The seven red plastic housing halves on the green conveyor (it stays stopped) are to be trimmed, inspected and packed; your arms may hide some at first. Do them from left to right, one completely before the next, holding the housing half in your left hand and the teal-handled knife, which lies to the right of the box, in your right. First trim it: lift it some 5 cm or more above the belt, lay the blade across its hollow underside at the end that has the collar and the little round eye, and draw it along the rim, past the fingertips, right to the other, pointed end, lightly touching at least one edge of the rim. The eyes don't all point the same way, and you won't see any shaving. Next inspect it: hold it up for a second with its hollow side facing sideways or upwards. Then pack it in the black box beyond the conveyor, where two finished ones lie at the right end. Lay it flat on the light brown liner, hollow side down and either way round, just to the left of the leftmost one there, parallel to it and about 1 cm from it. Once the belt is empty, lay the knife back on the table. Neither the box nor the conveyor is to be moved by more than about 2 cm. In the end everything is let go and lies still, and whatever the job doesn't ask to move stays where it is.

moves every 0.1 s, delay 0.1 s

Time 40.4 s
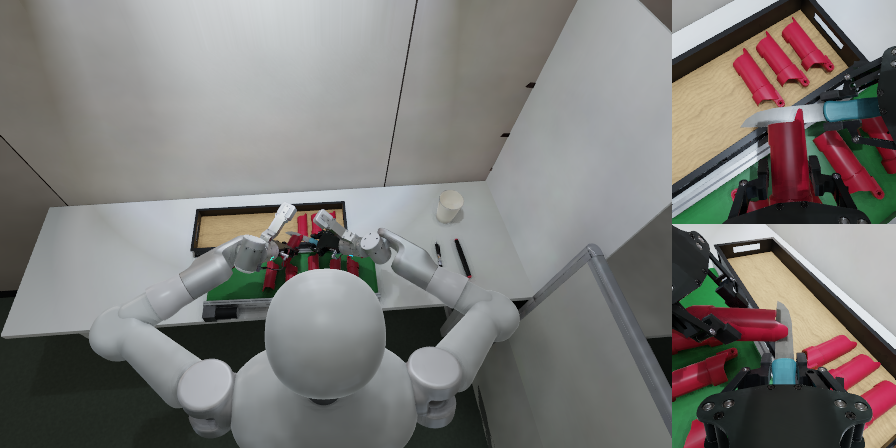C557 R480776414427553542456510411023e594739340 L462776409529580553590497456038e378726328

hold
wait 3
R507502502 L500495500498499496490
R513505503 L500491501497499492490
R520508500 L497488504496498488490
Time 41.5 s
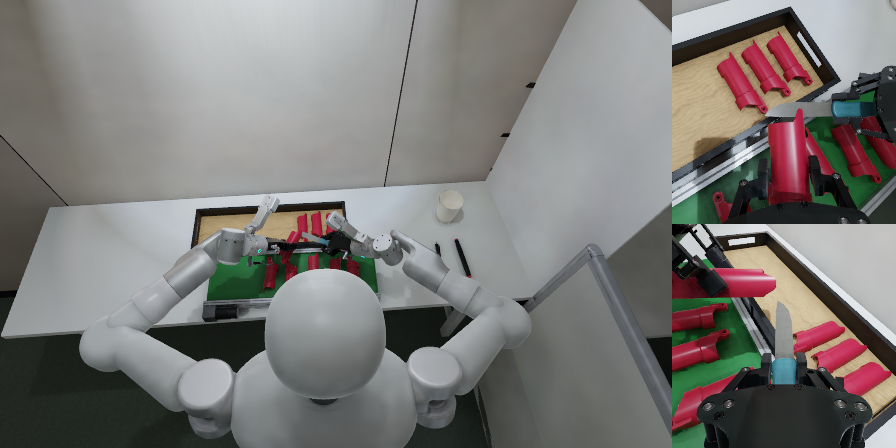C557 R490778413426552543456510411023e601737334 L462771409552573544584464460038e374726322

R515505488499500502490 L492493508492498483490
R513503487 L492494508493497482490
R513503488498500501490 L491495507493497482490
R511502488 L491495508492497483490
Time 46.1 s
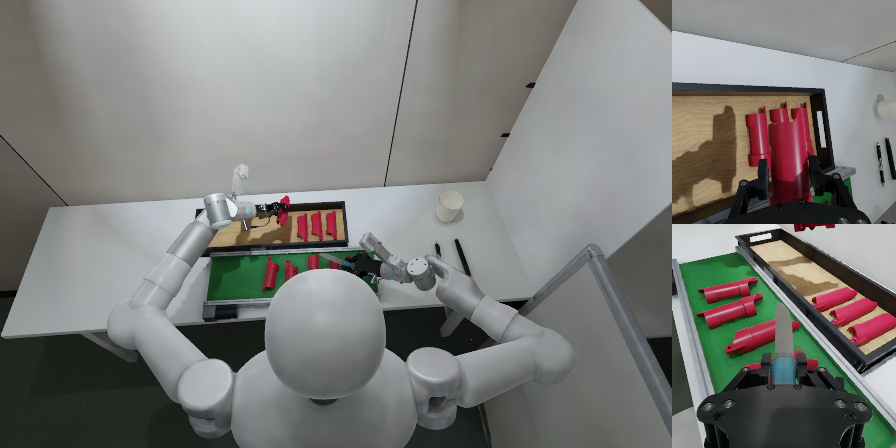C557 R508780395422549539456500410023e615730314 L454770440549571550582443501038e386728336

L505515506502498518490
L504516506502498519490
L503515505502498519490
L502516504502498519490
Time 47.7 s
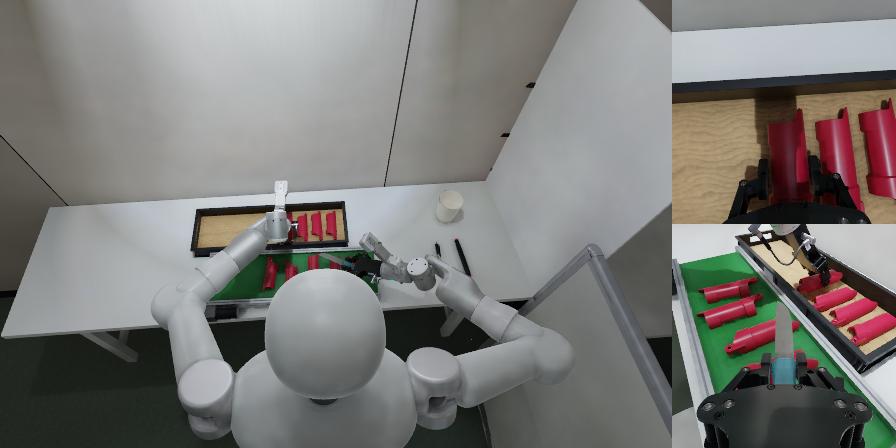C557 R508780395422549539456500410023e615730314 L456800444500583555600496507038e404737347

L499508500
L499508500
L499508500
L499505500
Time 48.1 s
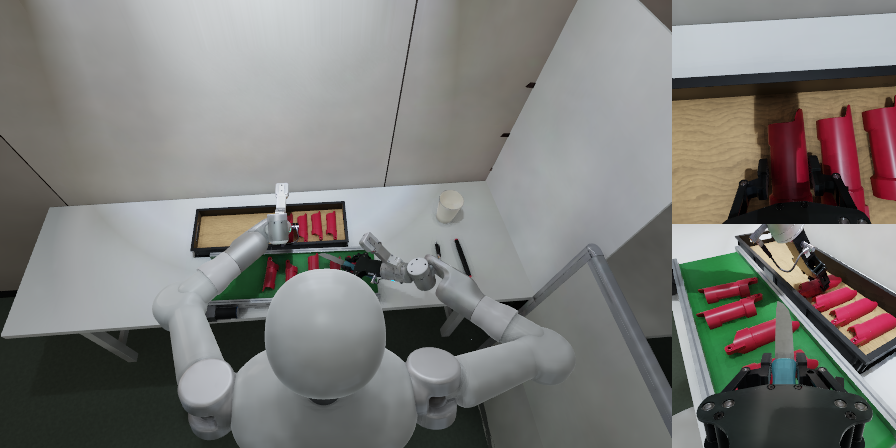C557 R508780395422549539456500410023e615730314 L456802444500583555600496507038e405738347

L499502500
hold
hold
L499501500500500501514
L500501500500500501505
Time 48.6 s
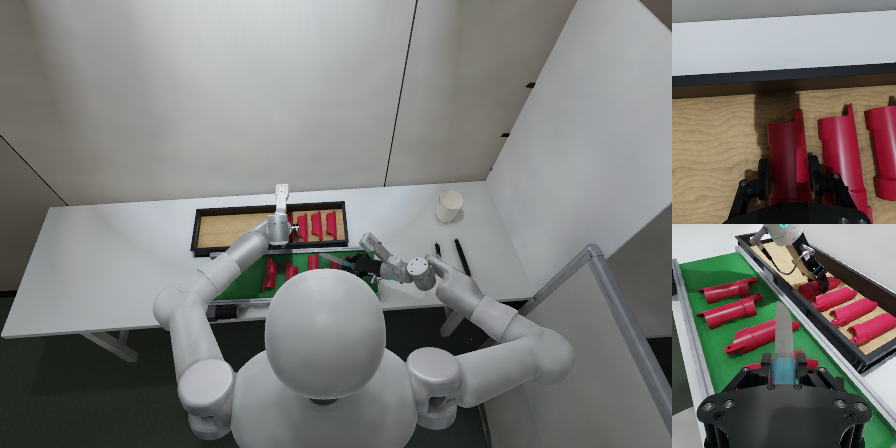C557 R508780395422549539456500410023e615730314 L455803444499584555600496507039e405738347

hold
hold
hold
hold
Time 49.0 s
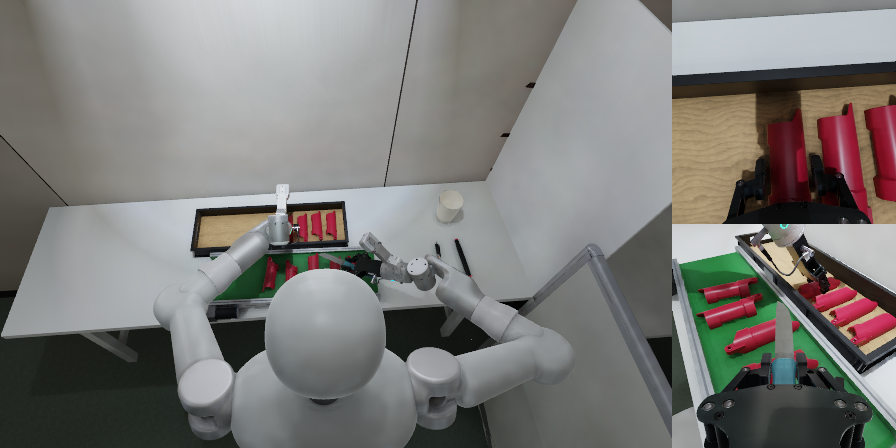C557 R508780395422549539456500410023e615730314 L455803444499584555600497507043e405738347

hold
L500491500
L500482500
L499468497
L496459493500501499500
L494465483500502499500
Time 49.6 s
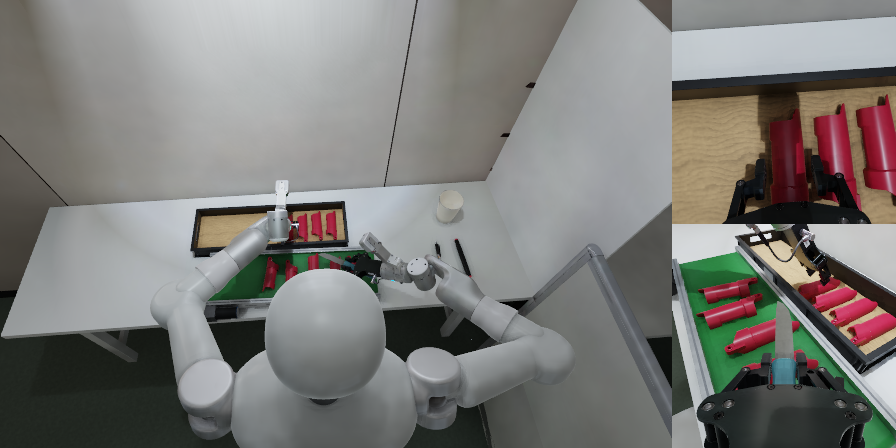C557 R508780395422549539456500410023e615730314 L455793441499584554600497506043e402735346

L492475475499503500500
L492481470498503500500
L492485469499503500507
L491490467500503500506
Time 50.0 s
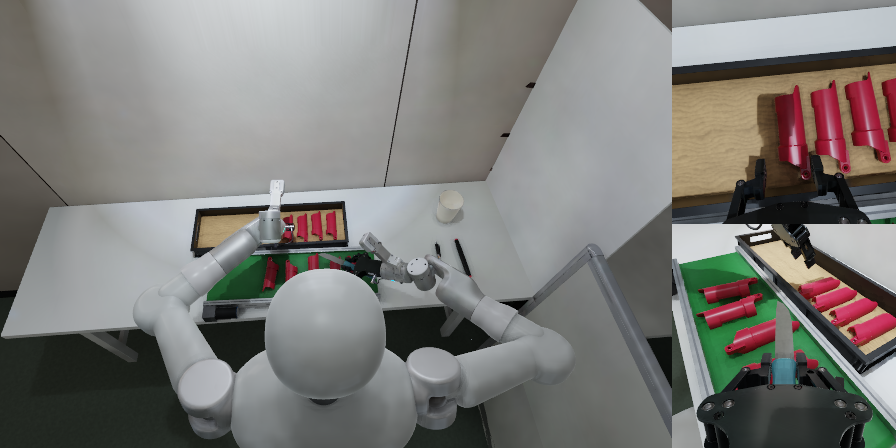C557 R508780395422549539456500410023e615730314 L453784430501585553600497502045e394732342

L490494466499503500500
L494497480e484489491
L494499480e485488490
L491498471499502500500
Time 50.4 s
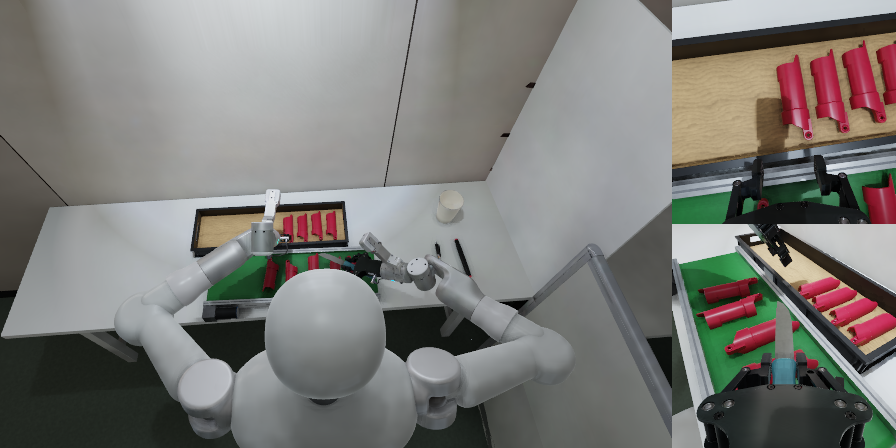C557 R508780395422549539456500410023e615730314 L451783419503586552600497500049e386729336

L489500464498503500500
L493501479
L494504479499501500500
L493506471499502500500e484492484
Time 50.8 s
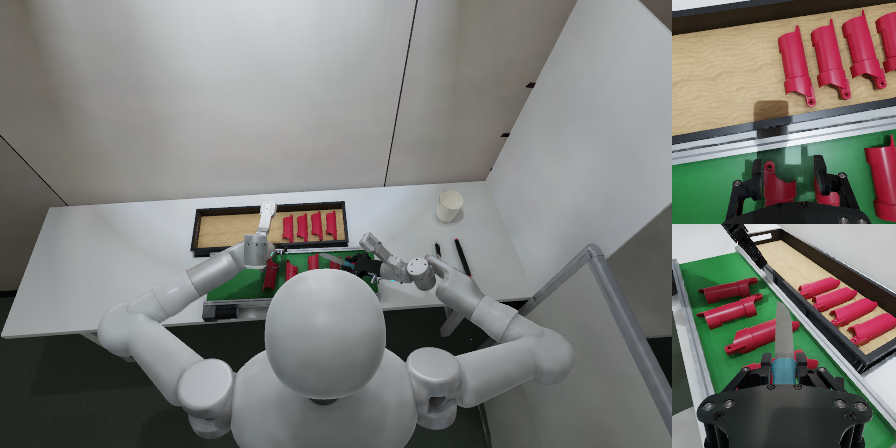C557 R508780395422549539456500410023e615730314 L448783408504586550600497497049e380727330

L491507469e483490482
L493504479499502500500
L496506485
L496509487
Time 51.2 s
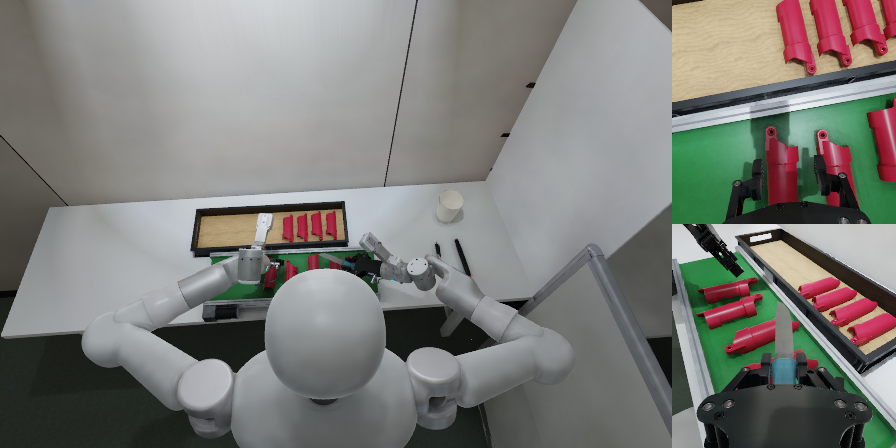C557 R508780395422549539456500410023e615730314 L446785399506587549600497494049e375725324

L497511486499501500500
L497508489
L497506491
L497506493e497494497
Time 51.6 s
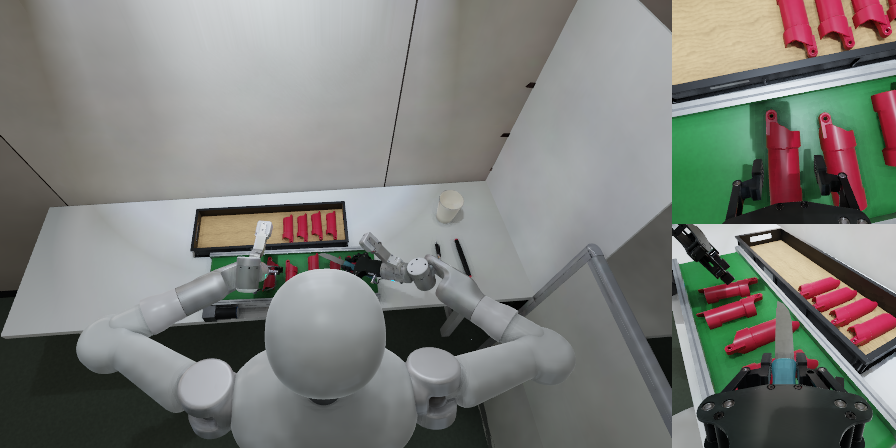C557 R508780395422549539456500410023e615730314 L446789395506587549600497493049e374725321

L498506493e497493498
L497503495500501501500
L498503494
L498503495
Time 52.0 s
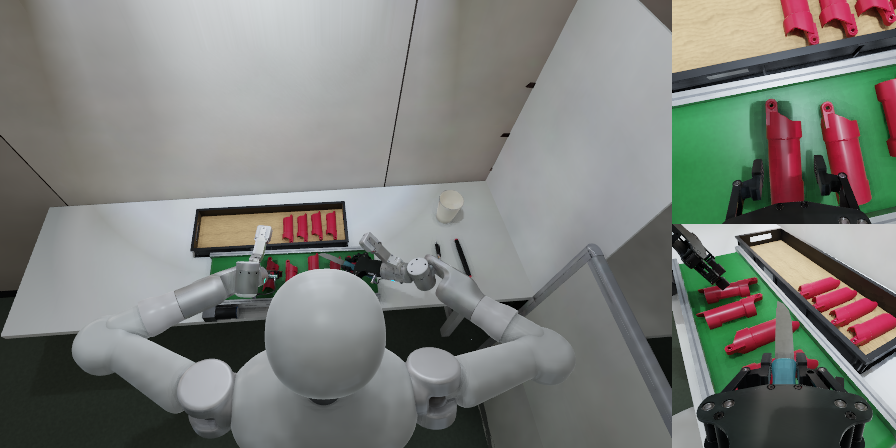C557 R508780395422549539456500410023e615730314 L445791392506587548600497492049e373724320

L499502497
hold
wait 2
L500504504
L500508508
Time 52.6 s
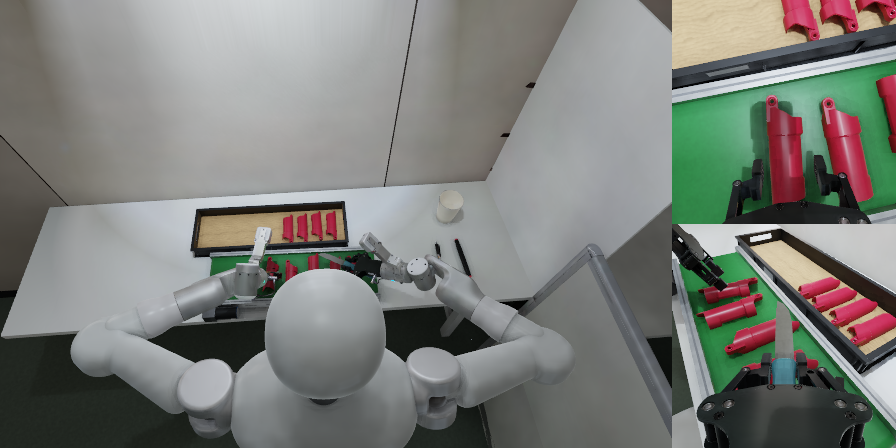C557 R508780395422549539456500410023e615730314 L445791392506587548600497493049e373724320

L501513510
L502516510
L502514506
L501510502
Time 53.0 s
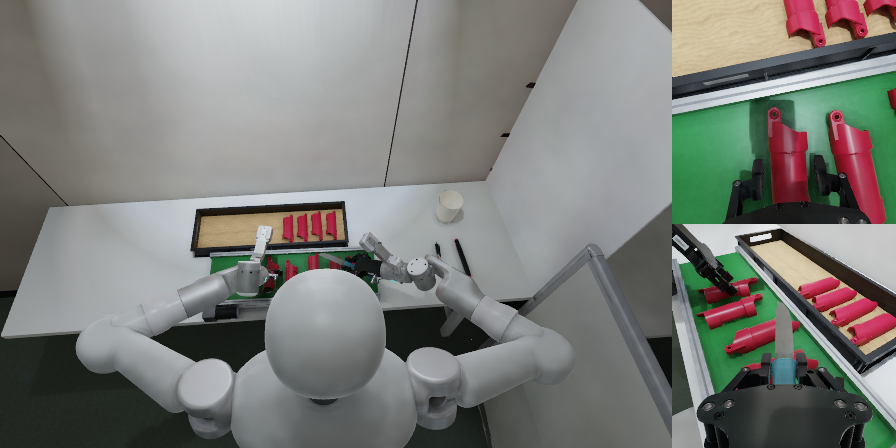C557 R508780395422549539456500410023e615730314 L445797396506587548600497492049e374726322

L501505501499500500460
L501502500499500500460
L501500500499500500462
L501500500500500500462
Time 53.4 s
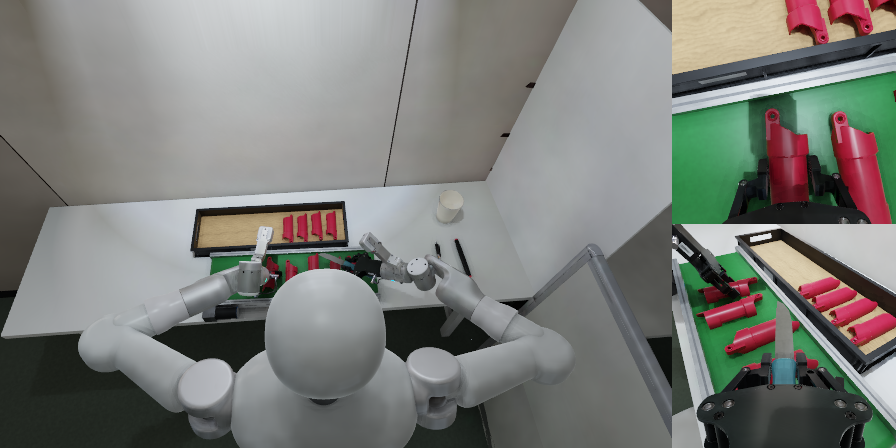C557 R508780395422549539456500410023e615730314 L445798396506588548600497493039e375727323

L501500500500500500462
L501491501
L502483501
R495501504 L506471506501504500490
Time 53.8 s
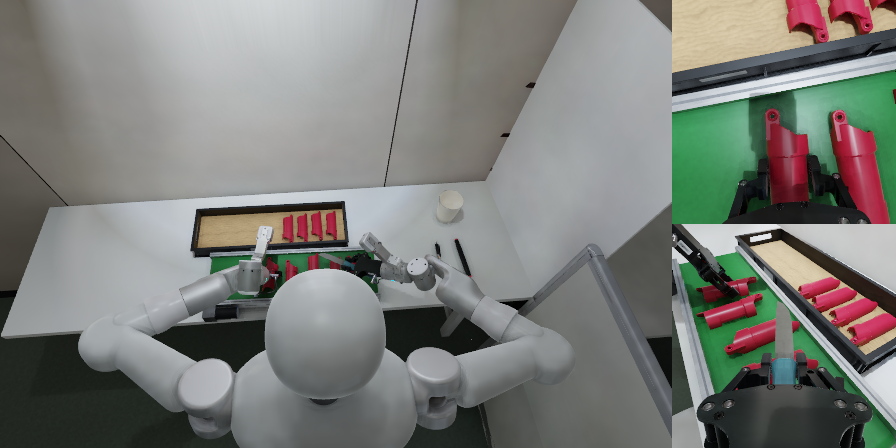C557 R508780395422549539456500410023e615730315 L445795396506588547600497493039e375725323

R489503507 L510466508501508500490
R489502507 L508471509502507499490
R485503510 L515478513501508499490
R478505515501499499490 L522482517500511500490
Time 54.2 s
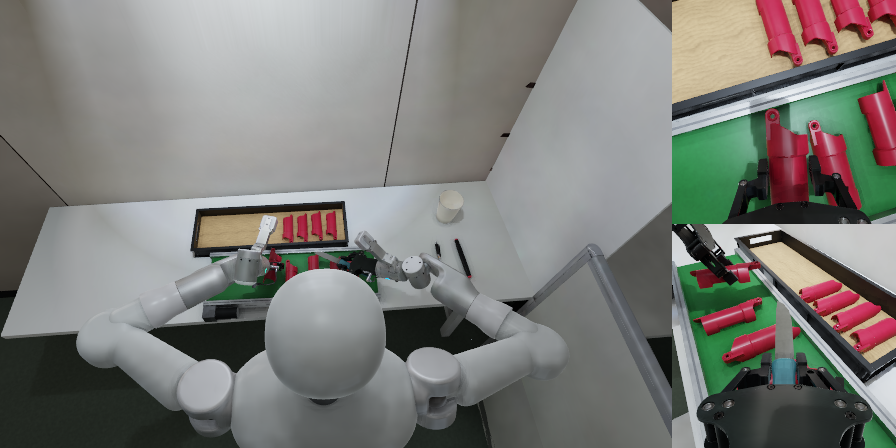C557 R503781398422549539455500411023e612733319 L449785399512588546598497481039e376722326

R477505514 L525482519501512500490
R476504516 L520487516501510500490
R472504519 L518490515501510500490
R471503518501500499490 L517492513501509500490
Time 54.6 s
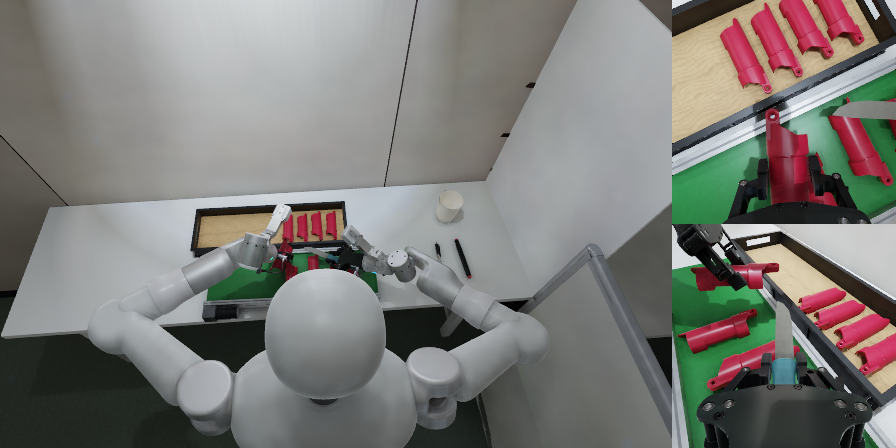C557 R492783404422549538456501410023e606738327 L458780406519588543594497465039e380721331

R484502511 L510494509501505499490
R487499509 L504494504500503499490
R486498511 L501495502500503500490
R484497509501499500490 L502494503
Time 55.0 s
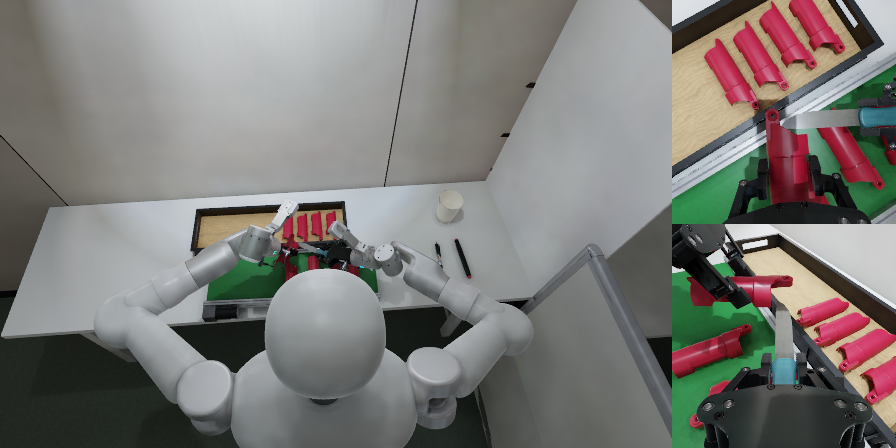C557 R485782408422549539456502410023e600741333 L461778408522588542591496459039e382721334

R488498508 L502495503501502500490
R490499507 L502495502500503500490
R493500505 L501497501e500491501
R496498503 L501497502e500491501
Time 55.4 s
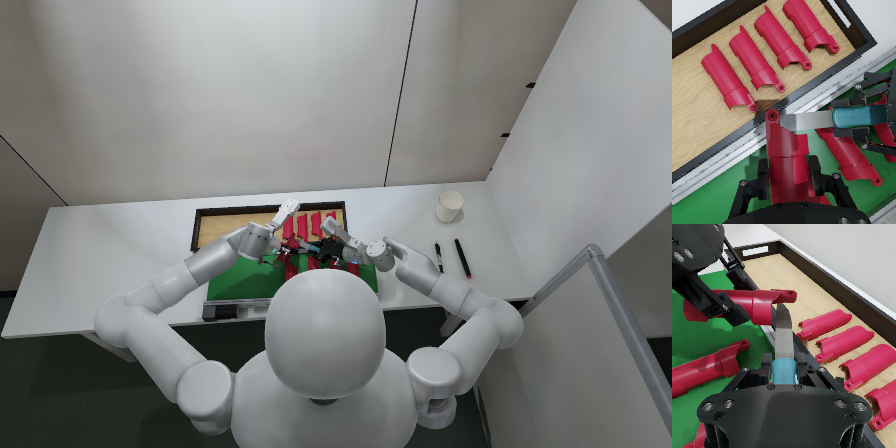C557 R480781410421548539457502410023e596742337 L462777408524588541590496456039e382720334

R497496503501500499490 L500498501
R496494503
R496494503
R496493503
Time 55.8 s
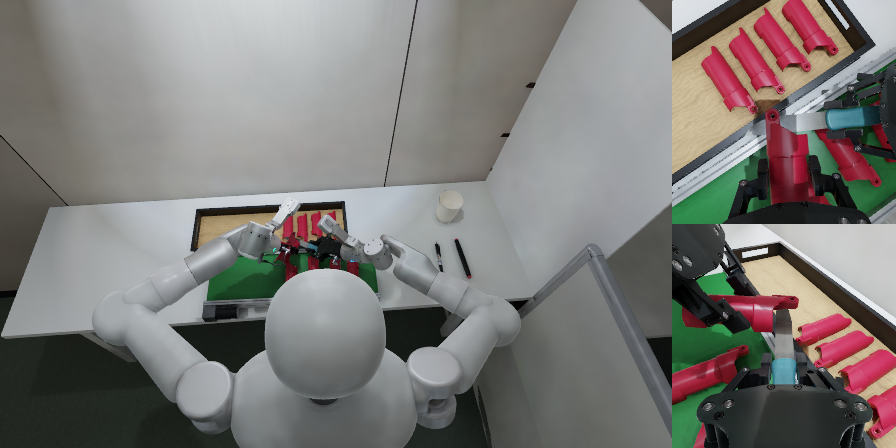C557 R479780411422549539457503410023e595741338 L462777408524588541590497456039e382718334

R498495503
R499497502
R500499501
Re499504499
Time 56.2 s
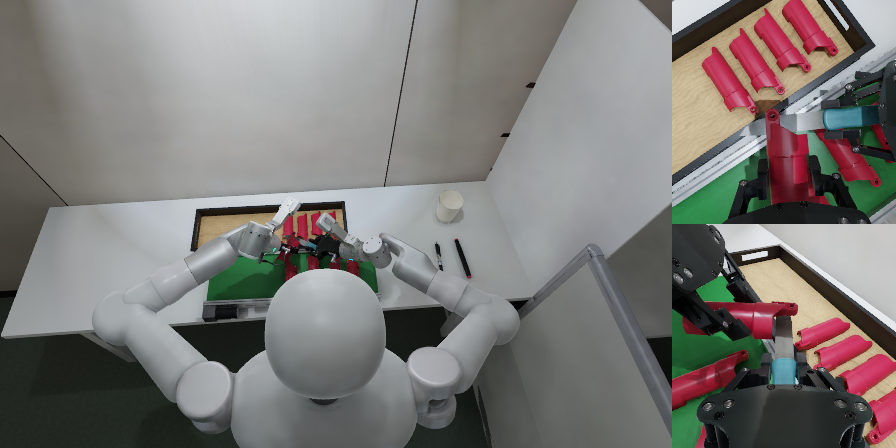C557 R478779412422549539457503410023e594741339 L462777408524588541590497456039e382718334

Re499504499
hold
hold
hold
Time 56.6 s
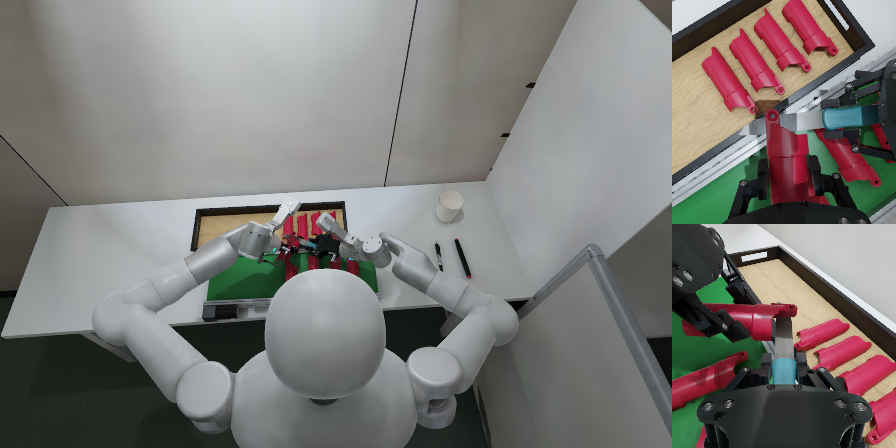C557 R478779412422549539457503410023e594742338 L462777408524588541590497456039e382718334

R500499500
R500497500
R500496500
R500495499
R500495500
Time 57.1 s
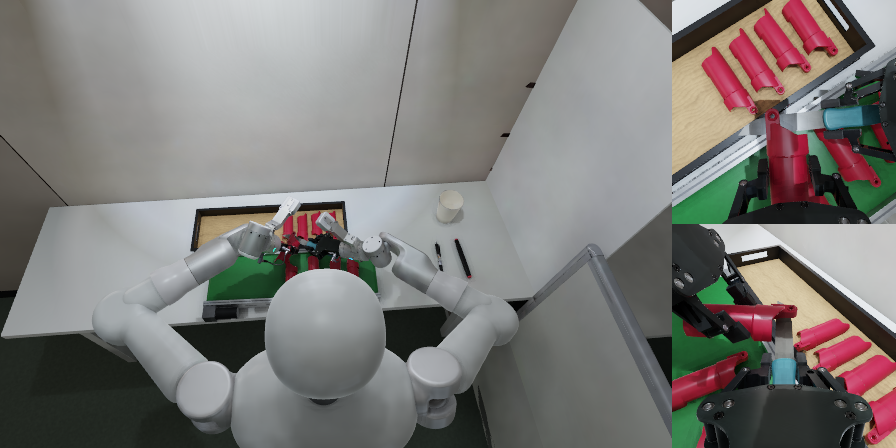C557 R478778412422549539457503410023e594742338 L462777408524588541590497456039e382718334

R500495500
R500494500
R500500500
hold
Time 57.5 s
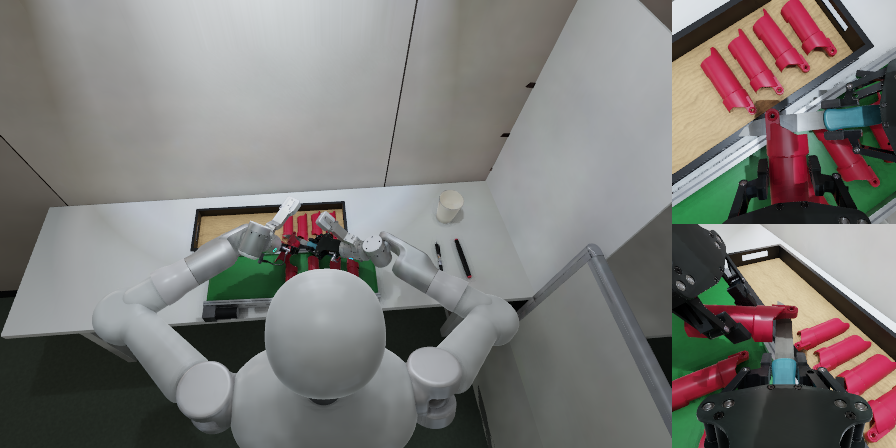C557 R479778411422549539457503410023e594742338 L462776408524588541590497456039e382718334

hold
hold
R499499497
R497499494
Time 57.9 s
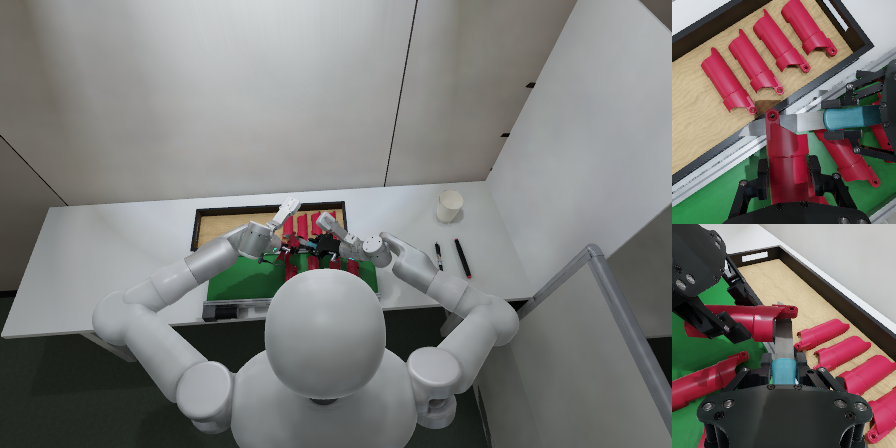C557 R479778411422549539457503410023e594742338 L462776408524588541590497456039e382718334

R493500488
R491500483
R489500479499499502490
R489500478499500503490
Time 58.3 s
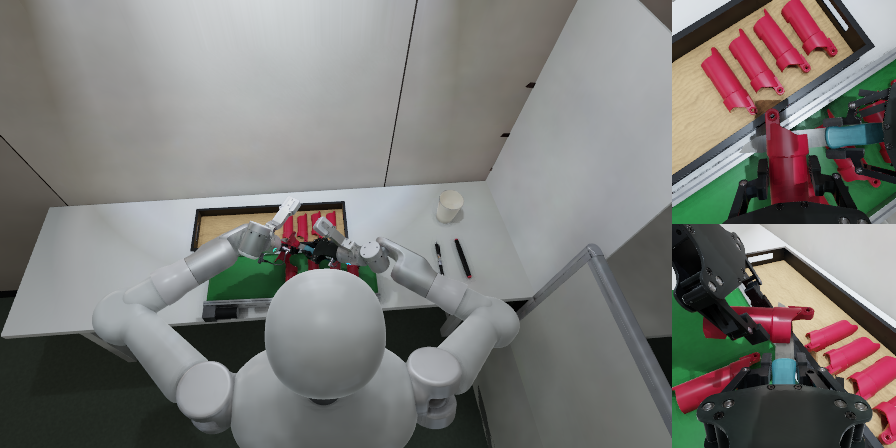C557 R475778405421548539457503410023e595743337 L462776408524588542590497456039e382718334

R489500478497500504490
R488499477496500504490
R489499479496500504490
R489498479495499504490
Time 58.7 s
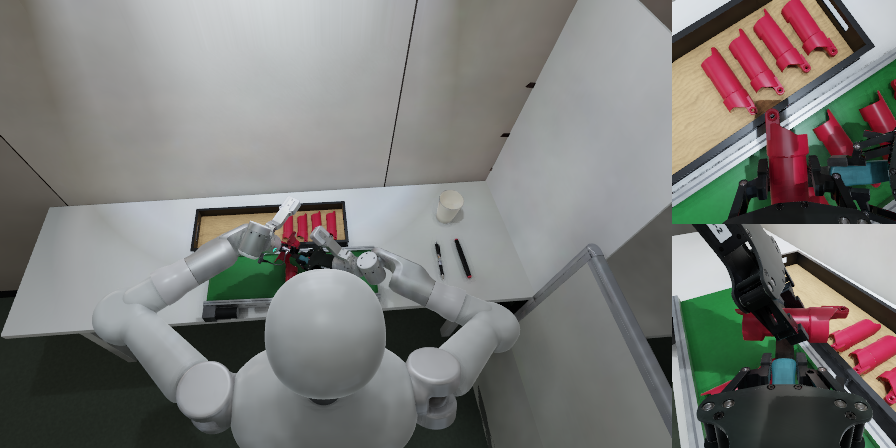C557 R471778396419546537457496410023e595746335 L462777408524588541590497456039e382718334

R494498488497500503490
R494498490498500502490
R494497489498500502490
R494497489498499502490
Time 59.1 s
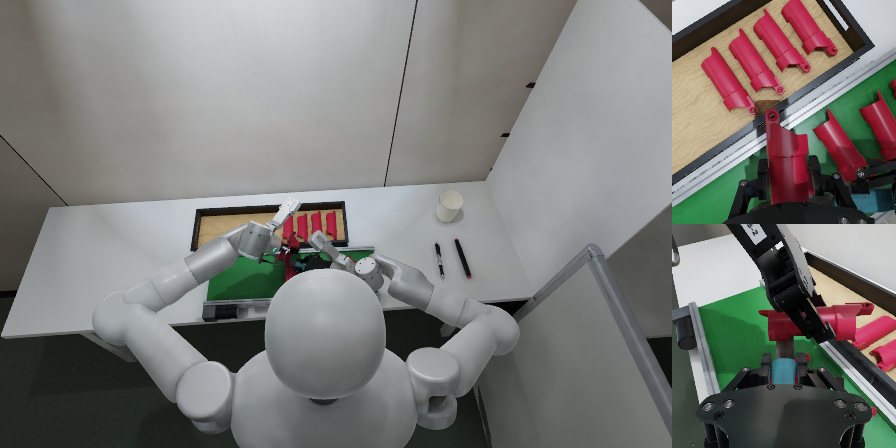C557 R469777392418545536456491410023e595747334 L462777408524588541590497456039e382718334

R494497490
R495497491500500502490e499507496
R495498492e499507496
R496498494
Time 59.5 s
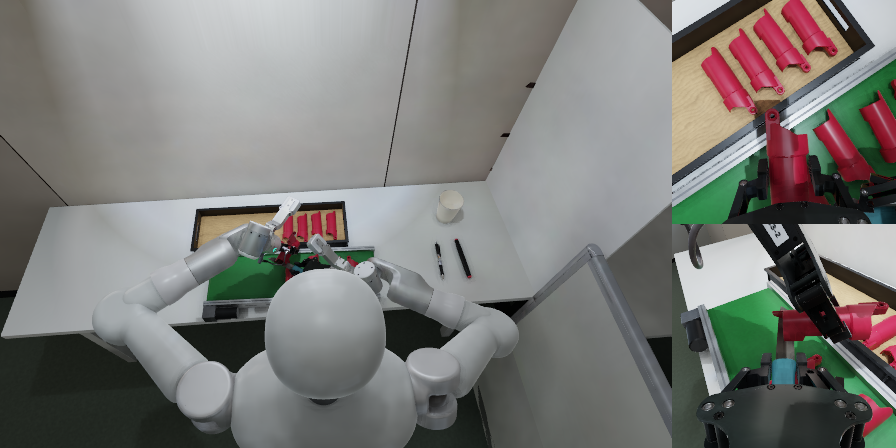C557 R467777388417543535457489410023e595749333 L462777408524588541590497456039e382718334

R497498495
R496498494
R497498495
R498498497
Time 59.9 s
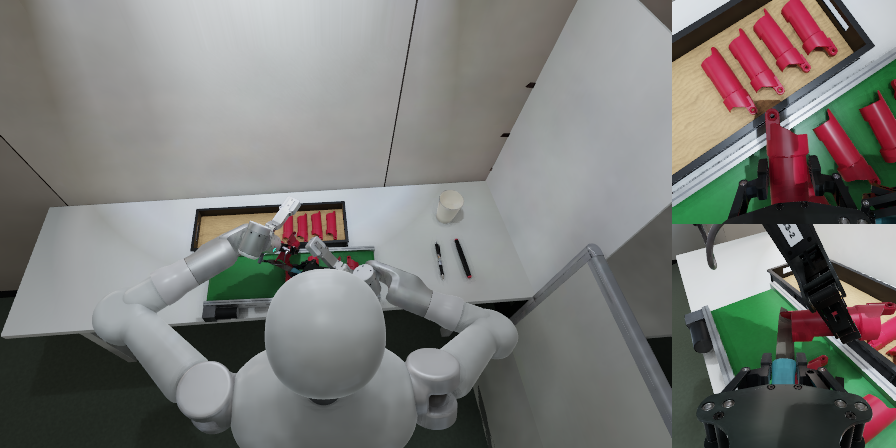C557 R467777387417543535457490410023e595750332 L462777408524588541590497456039e382718334

R499499498
R499499498
R499499498
R499499499
hold
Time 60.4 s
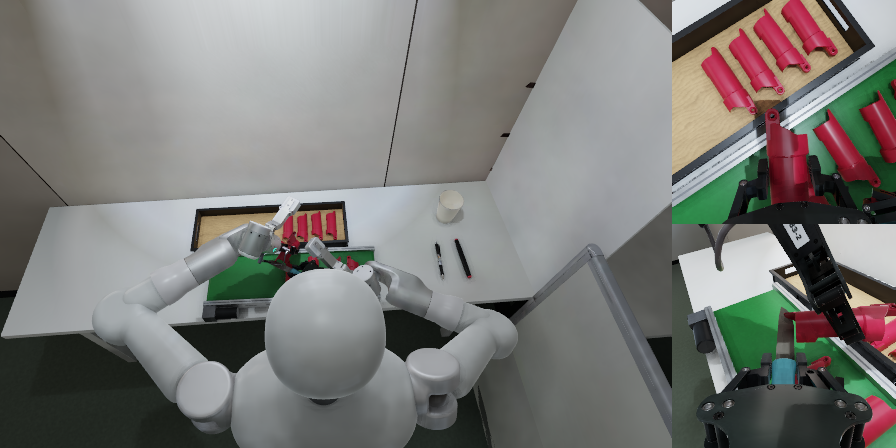C557 R466776386417543535457490410023e595750332 L462777408524588541590497456039e382718334

hold
R503507506
R506513511502500499490
R512515522503500497490
R516512528502500497490
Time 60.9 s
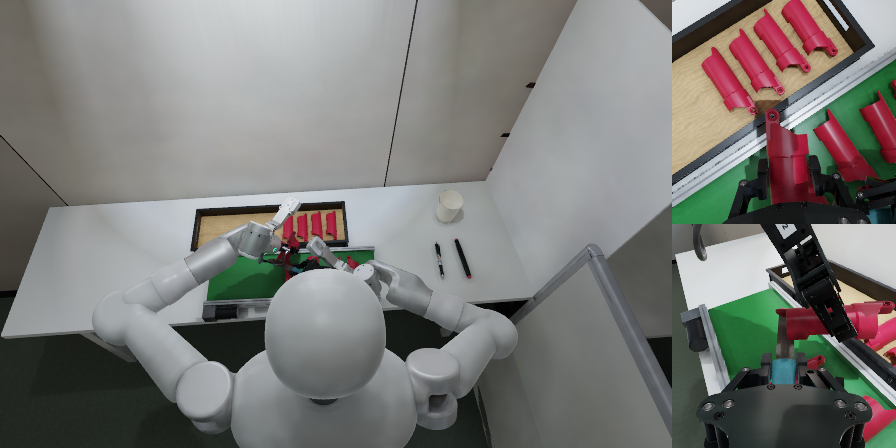C557 R468780390417543535458492410023e595749333 L462777408524588542590497456039e382718334

R518508532503501497490
R516504529503501497490
R514501526503500498490
R512499522503500498490
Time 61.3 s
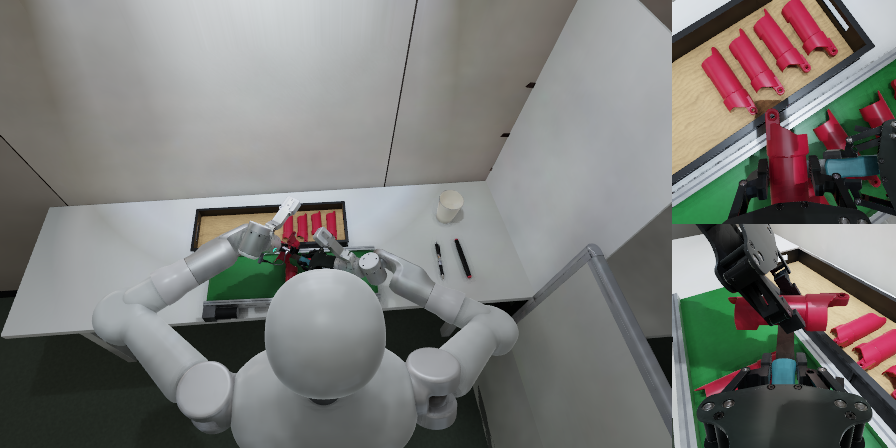C557 R474781402418544537458497409023e595747334 L462777408524588542590497456039e382718334

R510500518
R507499514
R505499509
R505494511503500498490
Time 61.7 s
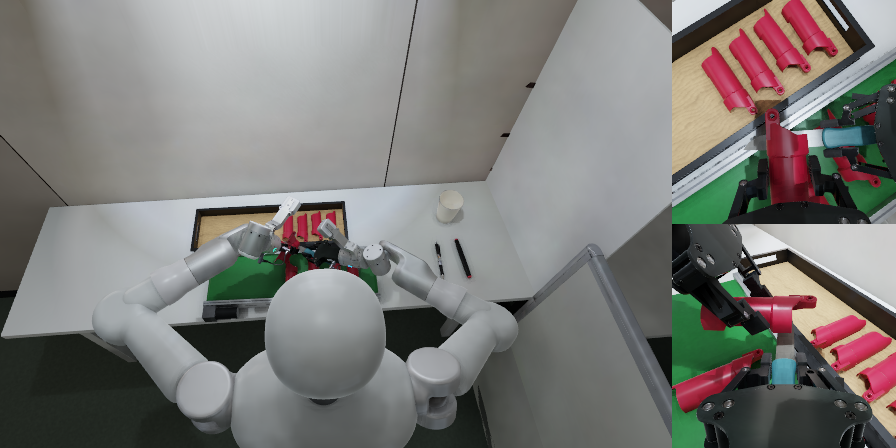C557 R477781408419545537457498410023e594745336 L462777408524588542590497456039e382718334

R507488514504500497490
R505491510502500498490
R503496505
R502501502
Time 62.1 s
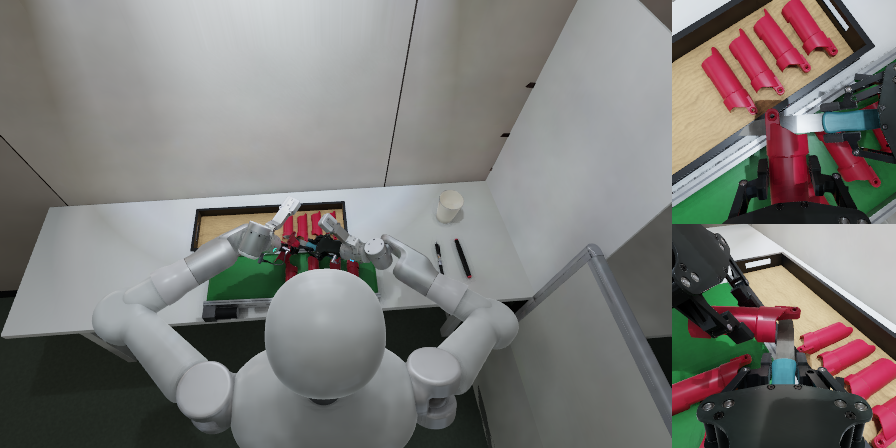C557 R478778411419545538458502409023e594744337 L462777408524588542590497456039e382718334

hold
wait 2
R501498501
R502496501501501499490
R501495500
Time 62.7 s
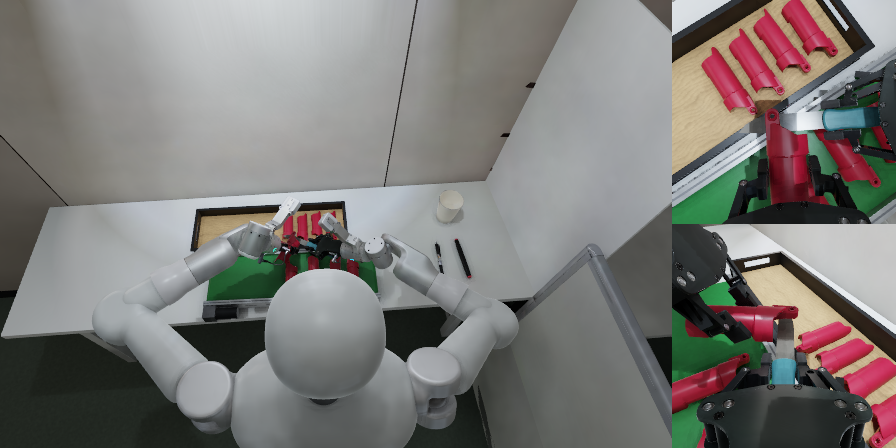C557 R479778412420546539457503410023e594743337 L462777408524588542590497456039e382718334

R500495500
R500496500
R500496500
R500496500
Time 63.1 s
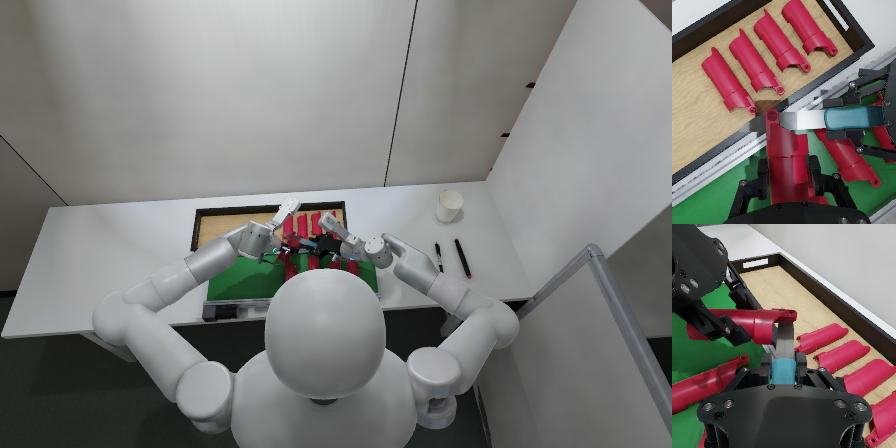C557 R479777412420546539457503410023e595743337 L462777408524588541590497456039e382718334

R500495501
R500500500
hold
hold
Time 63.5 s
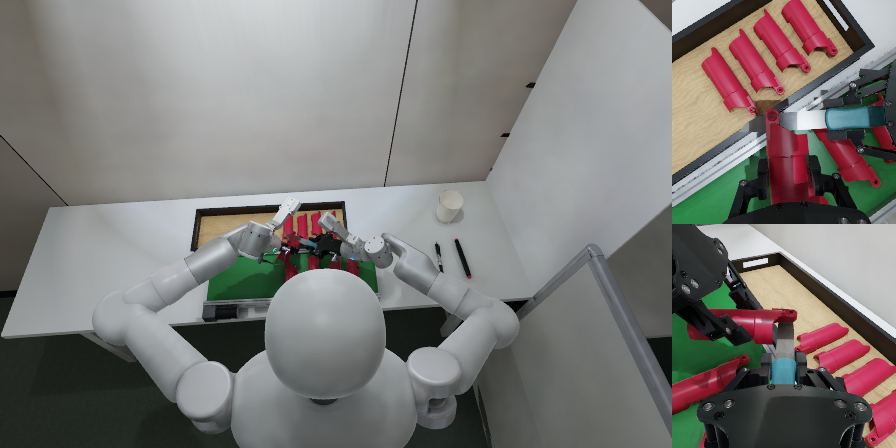C557 R479777411420546539457503410023e595743337 L462777408524588542590497456039e382718334

hold
R498499497
R497499494
R493500488
